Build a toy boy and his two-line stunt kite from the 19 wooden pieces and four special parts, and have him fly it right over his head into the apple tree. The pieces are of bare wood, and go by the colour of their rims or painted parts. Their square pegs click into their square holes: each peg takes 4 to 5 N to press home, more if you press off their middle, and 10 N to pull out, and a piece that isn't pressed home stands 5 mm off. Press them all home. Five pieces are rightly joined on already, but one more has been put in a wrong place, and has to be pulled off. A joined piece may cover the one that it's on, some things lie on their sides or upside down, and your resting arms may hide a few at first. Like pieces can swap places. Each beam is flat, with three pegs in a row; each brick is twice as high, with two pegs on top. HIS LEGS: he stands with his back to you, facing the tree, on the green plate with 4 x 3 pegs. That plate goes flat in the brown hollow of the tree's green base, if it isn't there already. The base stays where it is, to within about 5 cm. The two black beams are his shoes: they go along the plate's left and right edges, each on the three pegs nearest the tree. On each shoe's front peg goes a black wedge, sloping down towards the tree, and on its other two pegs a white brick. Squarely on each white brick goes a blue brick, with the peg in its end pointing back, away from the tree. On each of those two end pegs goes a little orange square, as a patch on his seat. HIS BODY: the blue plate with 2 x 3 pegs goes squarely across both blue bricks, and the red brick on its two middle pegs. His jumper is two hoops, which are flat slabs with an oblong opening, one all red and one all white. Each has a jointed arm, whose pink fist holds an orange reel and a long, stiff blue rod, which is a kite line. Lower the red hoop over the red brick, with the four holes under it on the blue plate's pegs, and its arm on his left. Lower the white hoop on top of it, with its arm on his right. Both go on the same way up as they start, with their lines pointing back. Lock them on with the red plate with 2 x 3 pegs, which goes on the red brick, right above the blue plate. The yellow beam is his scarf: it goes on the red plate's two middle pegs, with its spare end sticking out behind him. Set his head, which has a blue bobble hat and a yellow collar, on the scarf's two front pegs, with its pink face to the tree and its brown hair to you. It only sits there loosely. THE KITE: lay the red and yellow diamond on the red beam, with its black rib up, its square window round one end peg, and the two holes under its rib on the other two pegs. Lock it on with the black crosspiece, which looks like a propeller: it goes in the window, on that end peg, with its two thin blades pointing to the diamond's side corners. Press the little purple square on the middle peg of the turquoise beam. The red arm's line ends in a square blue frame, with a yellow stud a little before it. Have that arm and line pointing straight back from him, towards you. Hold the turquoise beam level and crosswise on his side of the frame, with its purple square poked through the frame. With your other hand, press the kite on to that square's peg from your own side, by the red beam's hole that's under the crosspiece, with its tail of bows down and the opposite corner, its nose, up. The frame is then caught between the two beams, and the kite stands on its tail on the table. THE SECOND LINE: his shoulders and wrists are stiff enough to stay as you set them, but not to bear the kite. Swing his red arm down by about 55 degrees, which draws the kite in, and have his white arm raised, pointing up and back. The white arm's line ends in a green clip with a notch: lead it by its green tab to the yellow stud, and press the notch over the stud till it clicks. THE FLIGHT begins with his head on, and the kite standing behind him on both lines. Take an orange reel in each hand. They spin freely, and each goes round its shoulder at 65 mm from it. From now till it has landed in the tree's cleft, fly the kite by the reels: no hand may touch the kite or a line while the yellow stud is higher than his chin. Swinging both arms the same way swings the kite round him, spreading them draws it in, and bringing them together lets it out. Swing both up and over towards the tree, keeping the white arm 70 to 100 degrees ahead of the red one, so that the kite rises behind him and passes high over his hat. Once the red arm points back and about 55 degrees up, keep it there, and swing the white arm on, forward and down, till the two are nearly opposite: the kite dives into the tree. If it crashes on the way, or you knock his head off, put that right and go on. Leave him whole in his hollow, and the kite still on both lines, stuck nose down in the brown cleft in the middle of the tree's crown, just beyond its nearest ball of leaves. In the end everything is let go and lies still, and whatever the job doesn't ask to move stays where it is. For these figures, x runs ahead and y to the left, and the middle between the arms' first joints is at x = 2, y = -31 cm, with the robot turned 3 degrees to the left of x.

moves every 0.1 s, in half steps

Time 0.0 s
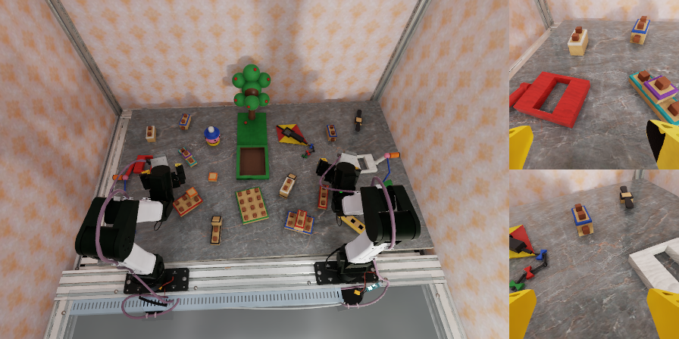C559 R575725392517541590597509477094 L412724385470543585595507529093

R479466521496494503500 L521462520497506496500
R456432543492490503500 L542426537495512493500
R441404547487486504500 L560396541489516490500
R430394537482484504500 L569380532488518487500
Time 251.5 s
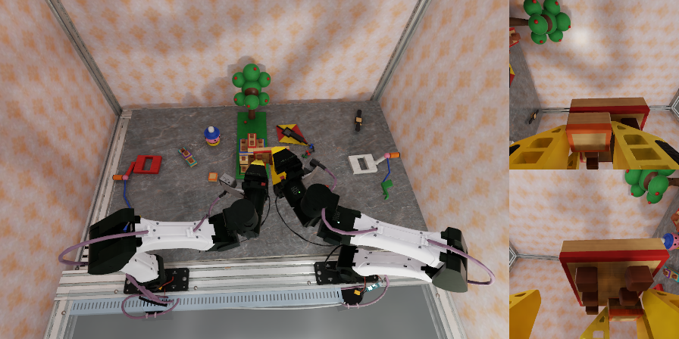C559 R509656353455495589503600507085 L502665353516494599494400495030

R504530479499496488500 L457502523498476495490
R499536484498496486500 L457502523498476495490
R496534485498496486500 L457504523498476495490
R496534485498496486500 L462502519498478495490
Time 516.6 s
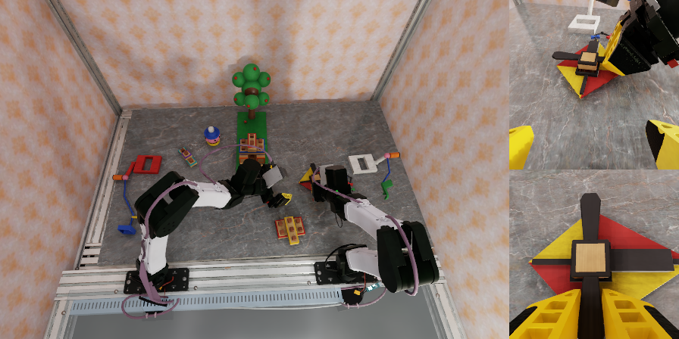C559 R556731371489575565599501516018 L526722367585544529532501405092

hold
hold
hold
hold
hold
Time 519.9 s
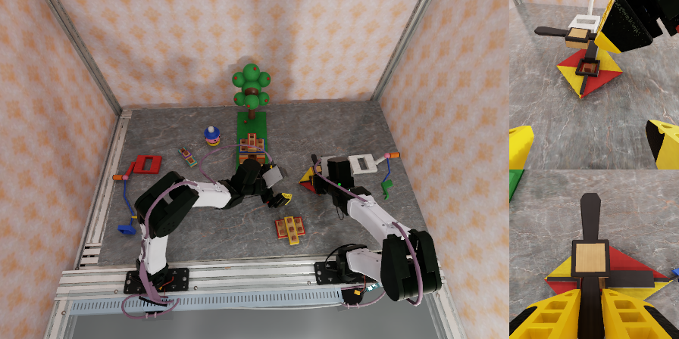C559 R556721374489572568599500516018 L526722367585544529532501405092

R504538479489502499490
R504538479489502499490
R503530481494502499490
R502524483
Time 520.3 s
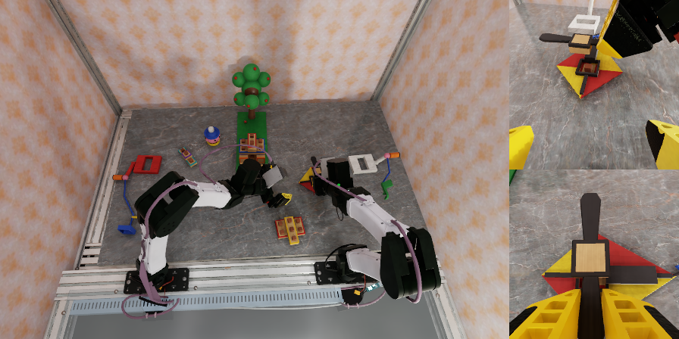C559 R556723373489574566599500516018 L526722367585544529532501405092

R504522484
R503520486
R503518486
R503518486
R503520486
R503520486
R503520486
R504520484
R504520484494502499490
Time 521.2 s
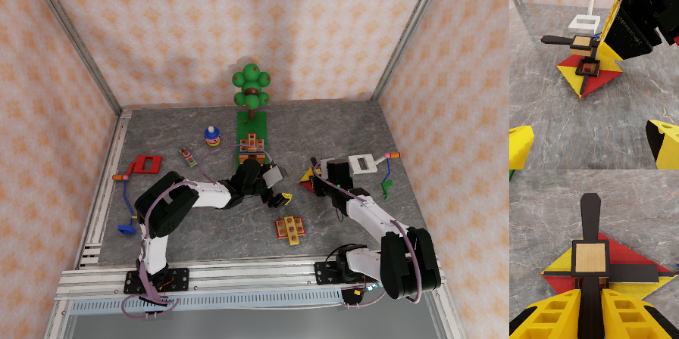C559 R556724373489574567599500516018 L526722367585544529532501405092

R503516486
R501512489
R501512489
R501512489
R501512489
R501512489
R503512490
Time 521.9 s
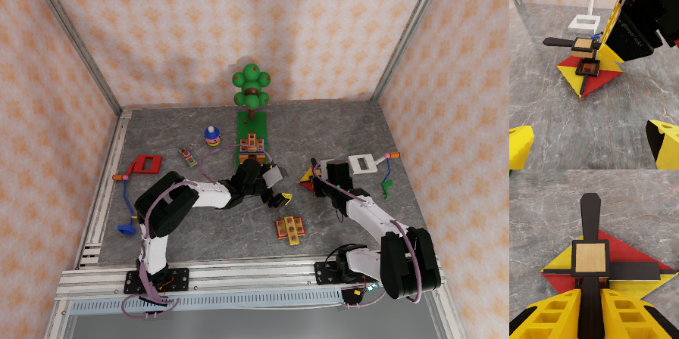C559 R556725373489574566599500516018 L526722367585544529532501405092

R503510490
R504506493
R503504495
R503504495
R503504495
R503504495
R503504495
R503504495
R503504495
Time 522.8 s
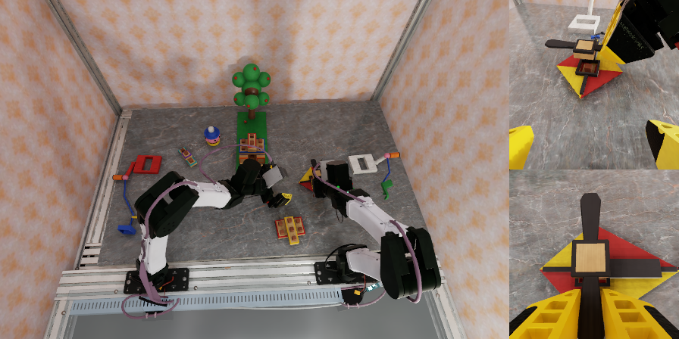C559 R556725372489575565599501516018 L526722367585544529532501405092

R503504495
R502504496
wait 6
R499506497
R499510497
R499514497
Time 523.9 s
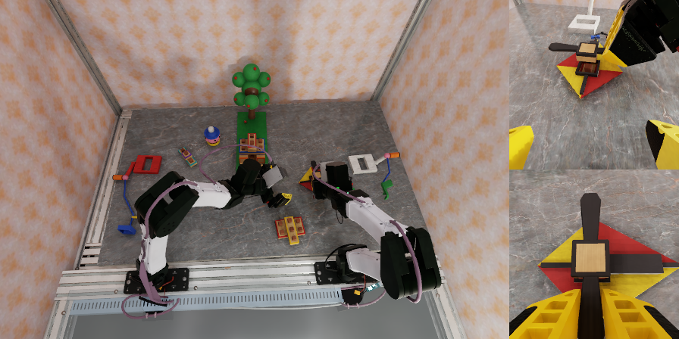C559 R556727371490576564599500515018 L526722367585544529532501405092

R499514502
R499512506
R497508510
R496506513506500501490
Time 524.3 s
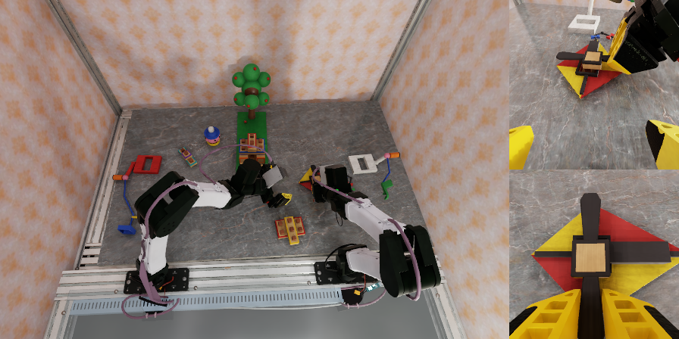C559 R557730369490578562599500515018 L526722367585544529532501405092

R495504515506500501490
R496500516508500502490
R497494514508500502490
R497494514508500502490
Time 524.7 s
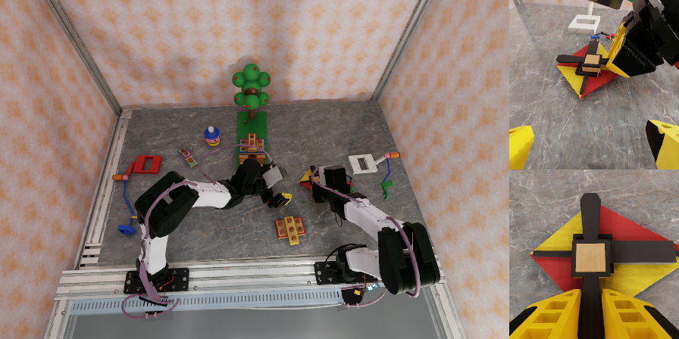C559 R556732369490578562599500516018 L526722367585544529532501405092

R498492513506500501490
R498492513506500501490
R498492513506500501490
R498492513506500501490
R498492513505500503490
R498492513505500503490
R498492513505500503490
R498492513506500501490
R498492513506500501490
R498494513505500503490
R498494513
R498494513
R499494511
